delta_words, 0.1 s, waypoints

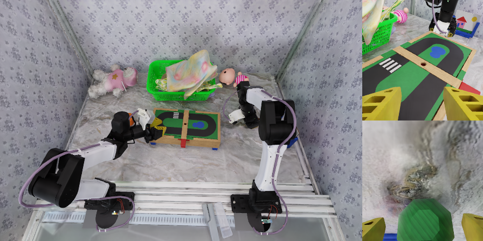R 353 845 572, 38 92 8, -21 0 98, 69. L -89 721 461, 86 25 43, 48 -16 -86, 40. Camera 869, -1 83 56, 100 1 0

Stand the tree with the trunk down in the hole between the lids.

R away 1 cw 1 open 1 L right 0 tipnear 1 close 1
